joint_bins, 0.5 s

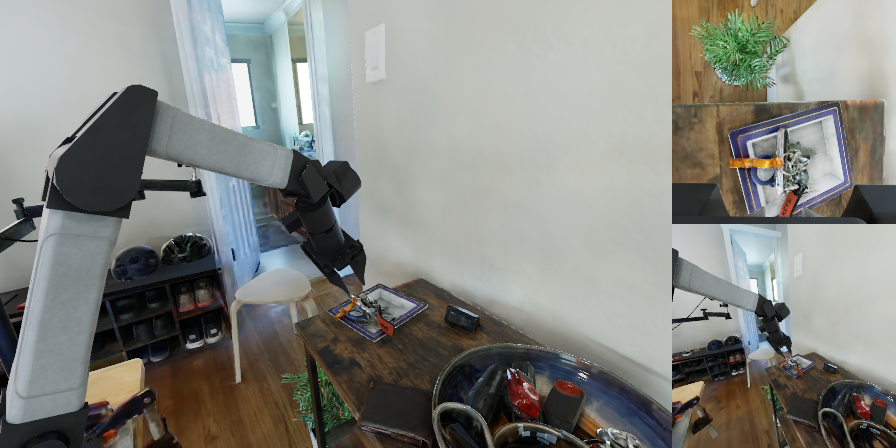R joints 18 114 90 -40 -9 -72, 454 131 102, 36 28 -89, 93 -2 37, 32. Camera 194 -357 410, 41 86 -31, 89 -45 -8

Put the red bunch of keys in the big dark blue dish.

128 128 127 128 128 128 110
